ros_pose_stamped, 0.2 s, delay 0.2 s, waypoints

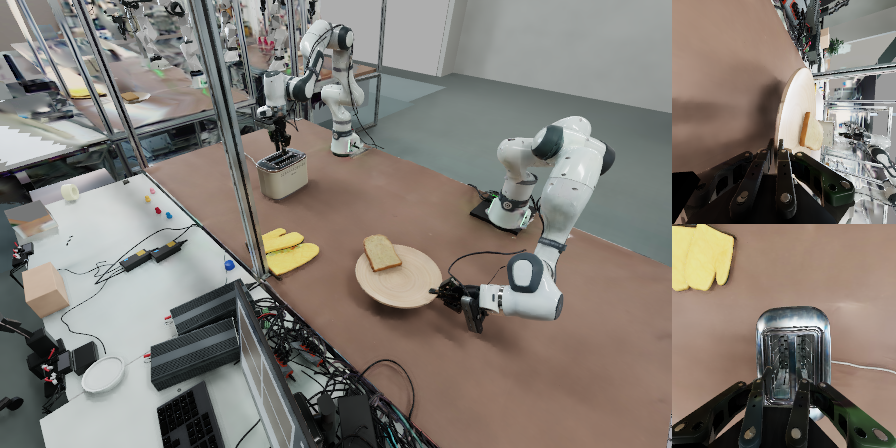R 545 -411 233, 2 3 -100, 12 -99 -2, 38. L 657 551 82, 14 -88 -46, 7 -45 89, 7. Camera 1385 832 925, -55 -56 -61, -71 70 0
right_pose: {position: {x: 0.5453, y: -0.4110, z: 0.2331}, orientation: {x: -0.998, y: -0.059, z: -0.012, w: 0.013}}
right_gripper: {position: 0.0384}
left_pose: {position: {x: 0.6568, y: 0.5514, z: 0.0822}, orientation: {x: 0.852, y: 0.068, z: 0.043, w: 0.518}}
left_gripper: {position: 0.0073}

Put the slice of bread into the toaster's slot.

right_pose: {position: {x: 0.5337, y: -0.3360, z: 0.2812}, orientation: {x: -0.990, y: -0.039, z: -0.007, w: 0.139}}
right_gripper: {position: 0.0470}
left_pose: {position: {x: 0.5781, y: 0.4692, z: 0.1403}, orientation: {x: 0.847, y: 0.098, z: 0.058, w: 0.519}}
left_gripper: {position: 0.0003}
